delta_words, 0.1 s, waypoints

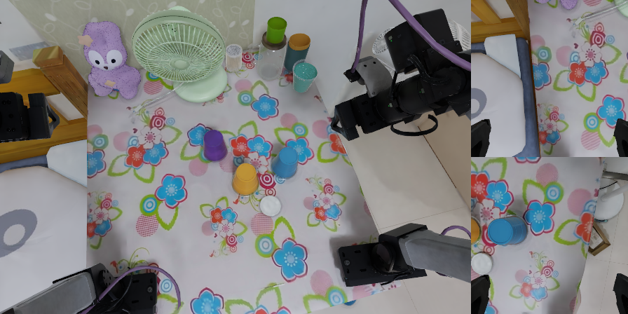R 245 467 302, -17 93 33, 92 3 39, 90. L -358 391 245, -8 87 48, 99 2 13, 90. Camera 715, 0 91 42, 100 0 0

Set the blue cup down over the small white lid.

R left 80 down 80 near 10 tipnear 1 ccw 19 tipright 2
